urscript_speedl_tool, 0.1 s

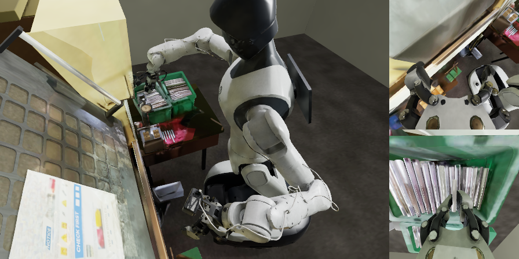R -304 938 1199, -29 94 -17, -50 0 87, 9. L -13 749 306, -74 60 30, 36 -2 93, 120. Camera 1080, 0 74 68, 100 0 0

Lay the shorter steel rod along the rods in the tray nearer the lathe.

speedl(in_tool([-0.001, -0.004, 0.014, -0.02, -0.02, -0.02]), a=5) # right
rq_move(255) # right
speedl(in_tool([0.000, 0.000, 0.000, 0.00, 0.00, 0.00]), a=5) # left
rq_move(0) # left
